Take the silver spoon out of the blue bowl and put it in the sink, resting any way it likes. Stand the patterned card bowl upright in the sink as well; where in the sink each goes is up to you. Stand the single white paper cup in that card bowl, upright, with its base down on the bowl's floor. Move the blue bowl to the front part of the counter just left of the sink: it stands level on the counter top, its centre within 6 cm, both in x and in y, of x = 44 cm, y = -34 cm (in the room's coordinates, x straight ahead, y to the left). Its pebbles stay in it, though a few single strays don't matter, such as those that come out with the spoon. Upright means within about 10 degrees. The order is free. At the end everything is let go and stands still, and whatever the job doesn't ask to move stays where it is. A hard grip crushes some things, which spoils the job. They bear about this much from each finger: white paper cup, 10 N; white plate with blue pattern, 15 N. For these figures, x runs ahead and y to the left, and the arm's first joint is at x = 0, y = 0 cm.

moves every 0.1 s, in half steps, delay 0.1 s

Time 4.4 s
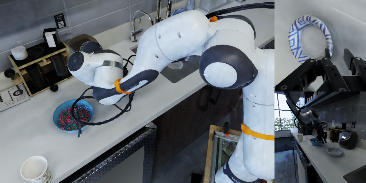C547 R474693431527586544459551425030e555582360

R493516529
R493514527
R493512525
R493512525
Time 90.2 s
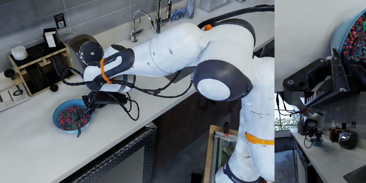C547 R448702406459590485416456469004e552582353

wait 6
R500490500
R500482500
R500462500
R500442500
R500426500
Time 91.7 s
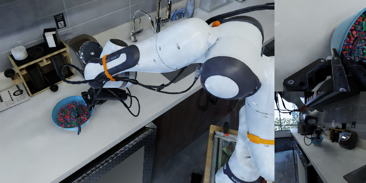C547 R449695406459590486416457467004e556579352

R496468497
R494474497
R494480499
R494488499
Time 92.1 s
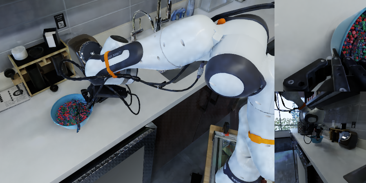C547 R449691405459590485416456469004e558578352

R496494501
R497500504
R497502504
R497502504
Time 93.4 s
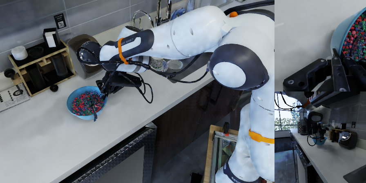C547 R466692420461591483416457465004e564576356

R578496541499488504497
R570496537499488504497
R574496540499490504497
R578496543499488504497
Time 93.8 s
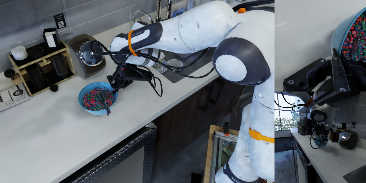C547 R477692427462590482418457462004e567575358

R570496537500490502497
R574496540499488504497
R576496540499488504497
R569496535499488504497
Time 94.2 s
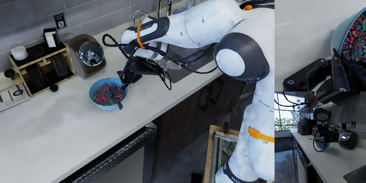C547 R488692434463591480419458459004e570575360

R572494540499490504497
R572494542499490504497
R566494538499490504497
R567494543499488504497
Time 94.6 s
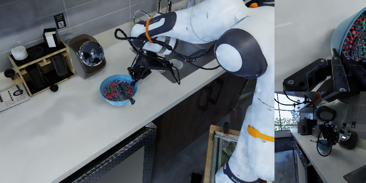C547 R499692441463591479420458457004e572575362

R569494547499488504497
R561494546499488504497
R564496550502488502497
R567500555502488502497
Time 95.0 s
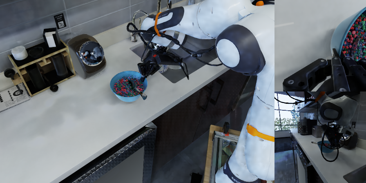C547 R510691447463590477423457454004e573575365

R562504552500490500497
R565512557500488500497
R563520556500488500497
R552522550498488500497
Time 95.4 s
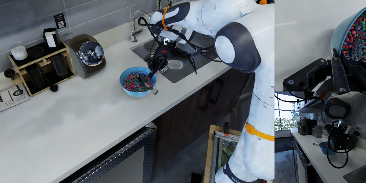C547 R520691454463590477424457451004e574576367

R541532542498490500497
R528536534498492500497
R519538528
R508530522
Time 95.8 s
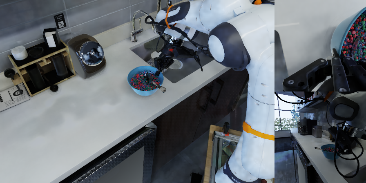C547 R527694459466591476425458449004e571578371

R501528516499498506497
R496526513499498506497
R496526513499498506497
R496524513499498506497
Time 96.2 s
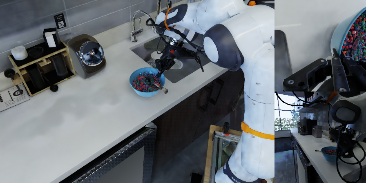C547 R529697460467591475425459448004e569579372

R494526513499498506497
R494526513499500506497
R492528511499500506497
R492524511499500506497
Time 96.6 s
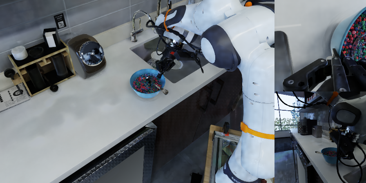C547 R529700460467591475425458448004e568580373

R492518513499498506497
R492514513501498506497
R490510512501500506497
R490510510501500506531
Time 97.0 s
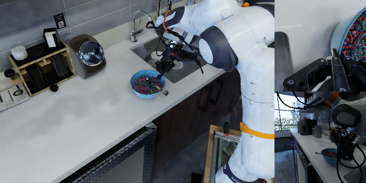C547 R529701460467591475425459448004e567581374

R490510510501500506531
R494512509499500504528
R500516502498498502518
R505524495498498498510
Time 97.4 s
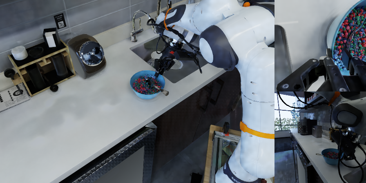C547 R527699462463589475427455448033e568581375

R509526496
R509522496
R507514497
R504506501
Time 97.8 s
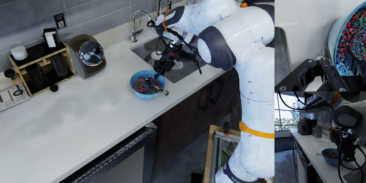C547 R528702461464590474427456448035e567582376

hold
R500496502
R500496502
R500496502
R500496502
hold
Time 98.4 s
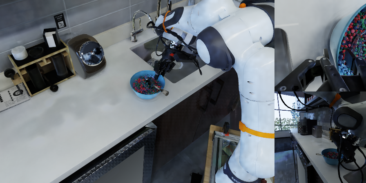C547 R528702461464590474427456448035e566582376

hold
hold
R500496498
R500496498
hold
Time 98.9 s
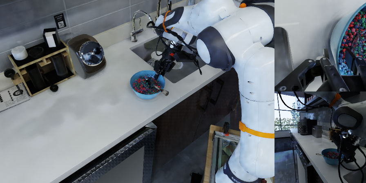C547 R528702462464590475427456448035e567582376

hold
R501502496
R501502496
R503502496
R503502496
R503502496
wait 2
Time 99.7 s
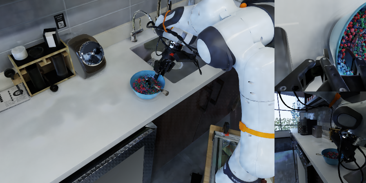C547 R528702461464590475427456448035e567582375

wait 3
R511474508
R520450514
R532420504496498497510
R539394489492498497510
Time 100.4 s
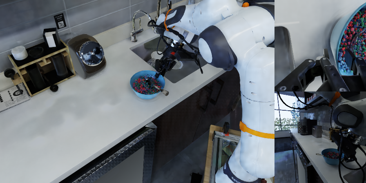C547 R530698463464590476426457448038e569580374

R533402455489498492507
R523420429486498489500
R513442407484496489500
R506466420485498491500
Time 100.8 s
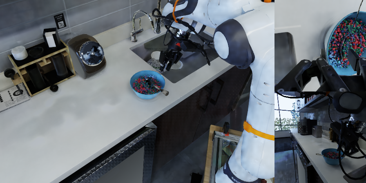C547 R534685457468591472425458448045e577575369

R509474416486498489500
R513478419484498487500
R513478419484498487500
R511478427486498489500
